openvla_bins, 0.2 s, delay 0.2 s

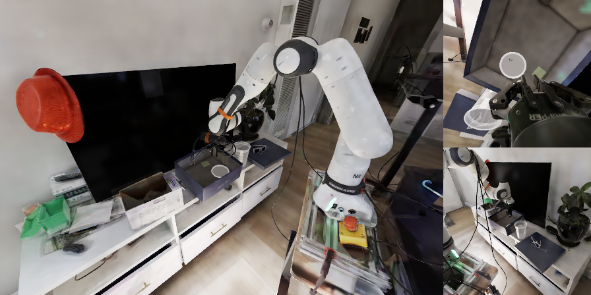R -43 41 1069, -7 82 57, -96 -22 20, 26. Camera 742, 3 -85 -53

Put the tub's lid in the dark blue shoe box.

128 141 136 128 129 130 76
